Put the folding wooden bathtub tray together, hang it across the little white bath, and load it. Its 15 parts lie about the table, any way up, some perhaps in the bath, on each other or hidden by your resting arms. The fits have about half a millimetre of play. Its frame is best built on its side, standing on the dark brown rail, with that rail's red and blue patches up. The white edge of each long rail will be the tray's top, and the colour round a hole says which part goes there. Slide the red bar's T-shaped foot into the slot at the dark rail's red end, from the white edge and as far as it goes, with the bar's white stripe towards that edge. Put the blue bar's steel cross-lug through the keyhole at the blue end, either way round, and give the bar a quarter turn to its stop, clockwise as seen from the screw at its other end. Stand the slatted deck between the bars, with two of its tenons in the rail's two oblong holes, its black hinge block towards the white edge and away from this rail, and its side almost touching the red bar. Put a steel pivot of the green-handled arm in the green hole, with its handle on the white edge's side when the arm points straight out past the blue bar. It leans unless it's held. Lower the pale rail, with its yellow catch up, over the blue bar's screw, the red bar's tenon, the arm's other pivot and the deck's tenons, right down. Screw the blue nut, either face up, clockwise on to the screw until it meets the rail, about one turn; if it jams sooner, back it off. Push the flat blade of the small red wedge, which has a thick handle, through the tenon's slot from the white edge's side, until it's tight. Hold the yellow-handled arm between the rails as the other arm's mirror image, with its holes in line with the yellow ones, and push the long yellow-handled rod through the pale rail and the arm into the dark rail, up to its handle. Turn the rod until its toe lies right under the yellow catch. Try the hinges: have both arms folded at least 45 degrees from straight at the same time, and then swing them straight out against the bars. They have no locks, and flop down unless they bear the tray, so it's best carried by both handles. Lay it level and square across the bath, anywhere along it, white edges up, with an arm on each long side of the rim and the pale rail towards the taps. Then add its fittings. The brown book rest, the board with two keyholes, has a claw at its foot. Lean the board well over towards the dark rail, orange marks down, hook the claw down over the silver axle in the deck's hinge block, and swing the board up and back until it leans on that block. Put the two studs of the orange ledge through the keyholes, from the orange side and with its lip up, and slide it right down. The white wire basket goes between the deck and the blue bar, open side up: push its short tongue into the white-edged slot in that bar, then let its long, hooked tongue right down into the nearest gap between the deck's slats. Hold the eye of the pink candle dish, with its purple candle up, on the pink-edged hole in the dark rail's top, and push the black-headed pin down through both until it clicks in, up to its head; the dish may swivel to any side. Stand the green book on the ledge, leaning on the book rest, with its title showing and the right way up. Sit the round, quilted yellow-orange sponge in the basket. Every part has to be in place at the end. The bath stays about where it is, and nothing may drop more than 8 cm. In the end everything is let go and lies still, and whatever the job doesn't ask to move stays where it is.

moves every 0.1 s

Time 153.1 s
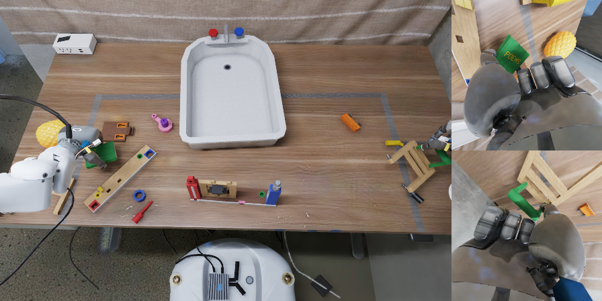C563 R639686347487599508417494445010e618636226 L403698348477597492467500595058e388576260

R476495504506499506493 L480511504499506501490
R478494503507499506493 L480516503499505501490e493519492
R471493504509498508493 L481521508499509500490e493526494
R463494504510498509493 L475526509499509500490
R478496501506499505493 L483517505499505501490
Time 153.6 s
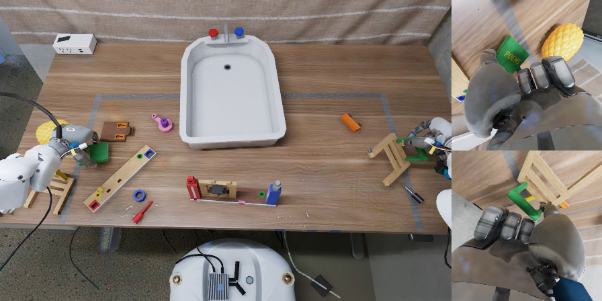C563 R625683350476595521419492441010e613644221 L393706353475597495481500598058e386583259

R477496500506499506493 L493508501
R471494501508499508493 L501502500e495509492
R462495501509498510493 L501501499e494509490
R462496499510497509493 L501501499
R463496498510498509493 L503502499
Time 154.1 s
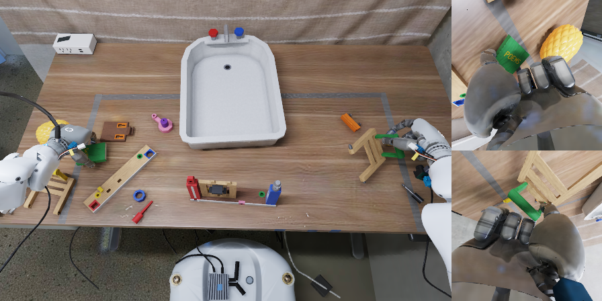C563 R611681351465588532422492438010e607651216 L392706353475597495481500598058e386586257

R464498496510498510493 L502502499
R463498496510498510493 L501502498
R465498494509498509493 L501501498
R464499493509498509493 L501501499e497504495
R465499492510498509493 L501501499e497505495
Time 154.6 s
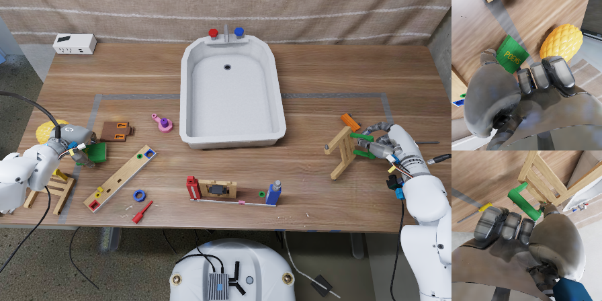C563 R591679350450573546426492433010e594660206 L391706353475597495482500598058e385587257

R464501490509498510493 L502502499
R463503490509498510493 L502502498
R463503489509498510493 L502502498
R463505487509498510493 L501502498
R464506486508498509493 L501501498
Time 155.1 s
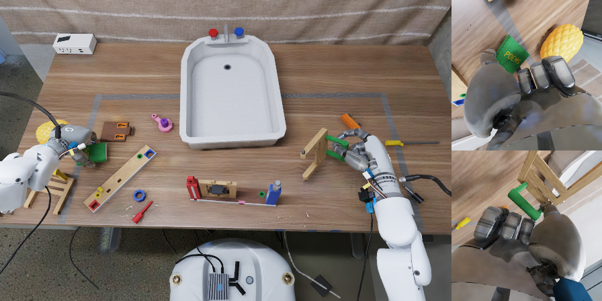C563 R575678347439556556430494429010e582664197 L392706353475597495481500598058e385588256

R477506490504499506493 L501501498
R477506490505499506493 L501502498
R472503488508499507493
R465508485507498509493
R476508489504498507493
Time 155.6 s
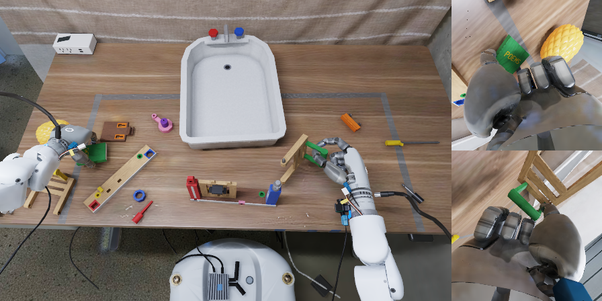C563 R559680342431540560433495426010e574665191 L392706353475597495481500598058e385588256

R481506491504499505493
R483503492505500504493
R481504491504499505493
R485504493503499504493
R489503495502499503493
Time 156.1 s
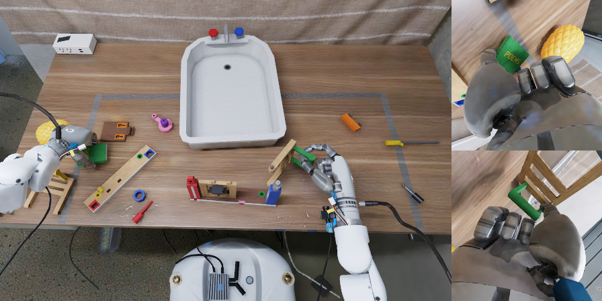C563 R551681339428531562434496425010e570665189 L392707353475597495481501598058e385588256

R491503496502499502493
R492502496502500502493
R493502496502500502493
R492501496502500502493
R493502497501500502493
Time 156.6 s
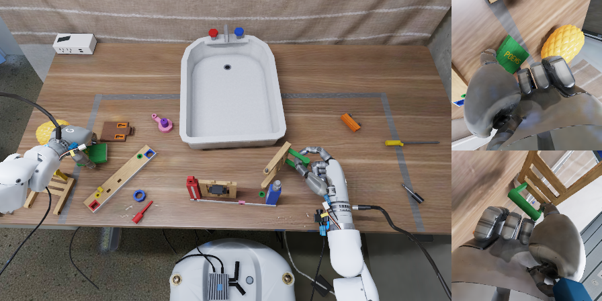C563 R548681337427527562434497425010e569666188 L392707353475597495481501598058e385588256

R495501498
R498501499
hold
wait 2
L500503501
L500506501
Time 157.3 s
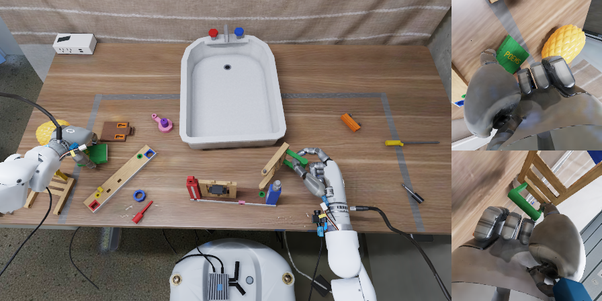C563 R547681337426526562435496424010e568666188 L392707353475597495482501598058e385588256

L499507501
L499507501
L500506501
L500506500
L500503501
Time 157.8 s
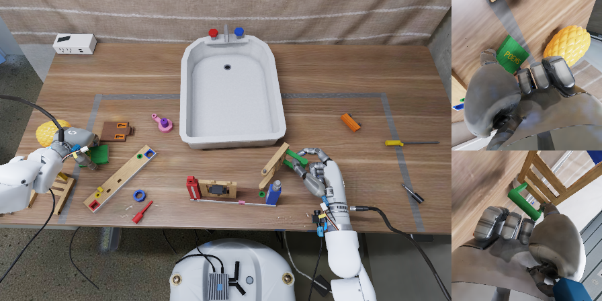C563 R547681337426526562435496424010e568666188 L392710353475597495481500598058e386590257

L500503499
L500500500
L500500500
hold
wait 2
L500500500500500500523
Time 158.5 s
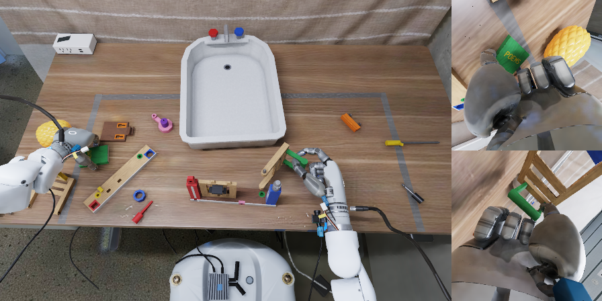C563 R547681337426526562435496424010e568666188 L392710353475597495481501598058e386590257

L500500500500500500523
L500500500500500500519
hold
hold
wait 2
L502492500
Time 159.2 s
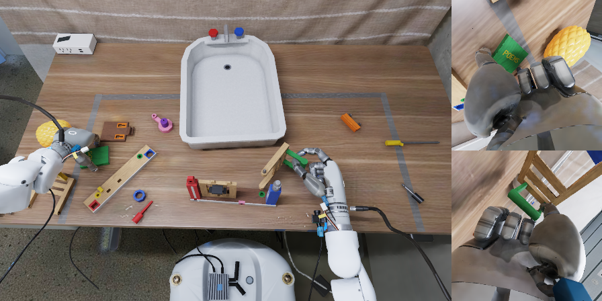C563 R547681337426526562435496424010e568666188 L392710352475597494481501598075e385589257

L504483501
L505477503
L506476504
L504485503
L501493502
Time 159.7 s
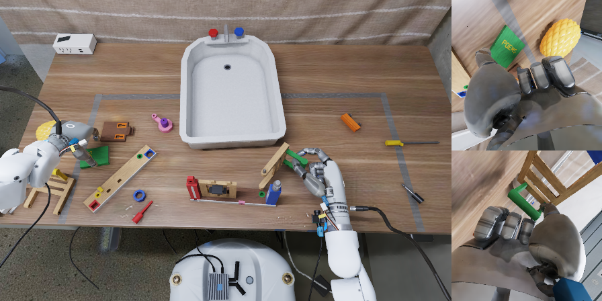C563 R547681337426526562435496424010e568666188 L395702353475597495481501598075e384586254

hold
hold
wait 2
Le495511490
Le491522481
Le491528478
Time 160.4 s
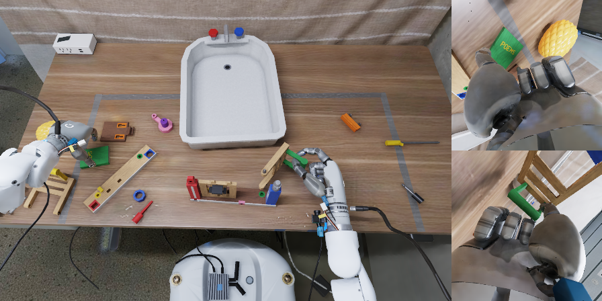C563 R547681337426526562435496424010e568666188 L394701353474596495482501598075e382590250

L503501501e493530479
L503501501e495532479
L503501500e496532481
L502501500e498532482
Le500533482
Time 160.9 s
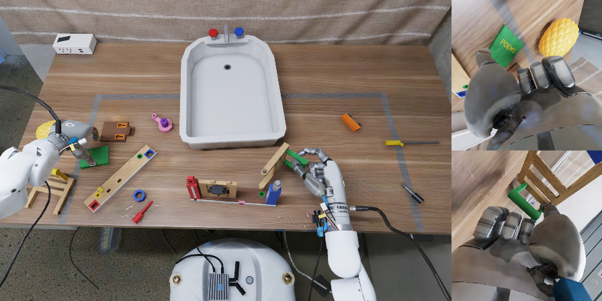C563 R547681337426526562435496424010e568666188 L395701354475597495482500598075e379604241

L500502498e502536481
L499502498e505540479
L497502497e507544479
L495502496e510547478
L493502495e513548479
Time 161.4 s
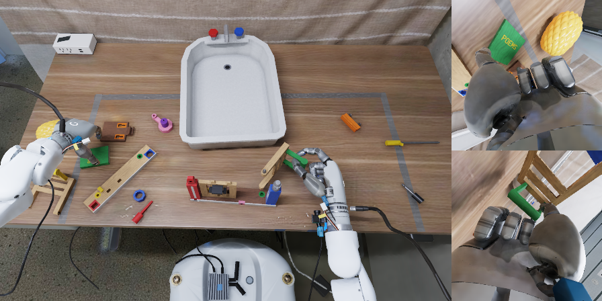C563 R547681337426526562435496424010e568666188 L397701354474596495484500599075e382619236

L492502495500497498500e515546481
L492502495500497498500e516542485
L494500497e517536490
L497499499e517529494
L498500500
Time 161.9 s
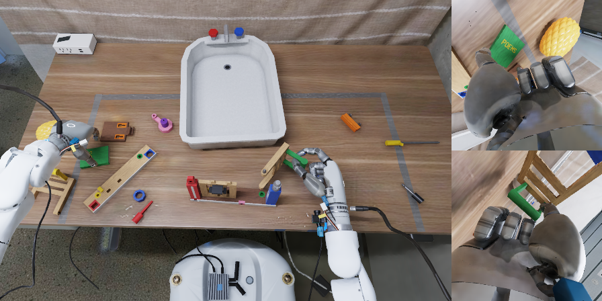C563 R547681337426526562435496424010e568666188 L395701353475597495482501598075e389637230

hold
L498501499
L499501498
L499502498
L499502499
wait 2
L508500493503493496500
L516499488505487491500
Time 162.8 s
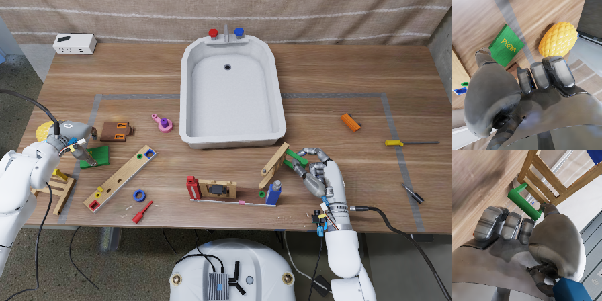C563 R547681337426526562435496424010e568666188 L396700352479598496475498597075e391640228

L522501482506485489500
L522501482506485489500
L522500482506485489496
L522499483506485489500
L521499483506485489500
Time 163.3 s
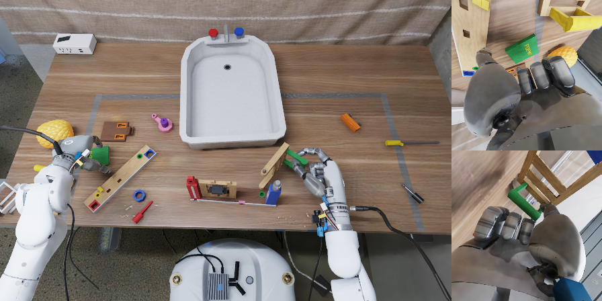C563 R547681337426526562435496424010e568666188 L405700345496600503452496587074e397649216

L522499483506485489500
L521500484506486490500
L519500487506488491500
L516501489504491493500
L509501493502495496500
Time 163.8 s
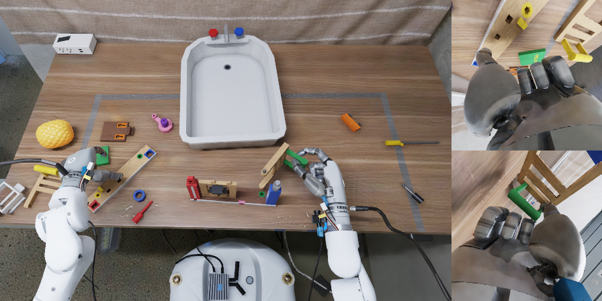C563 R547681337426526562435496424010e568666188 L413699338511599513432498573074e408658206

L507500495502496496500
L506499495502495496500
L507500494502495496500
L508500495502496497500
L508501494502496497500
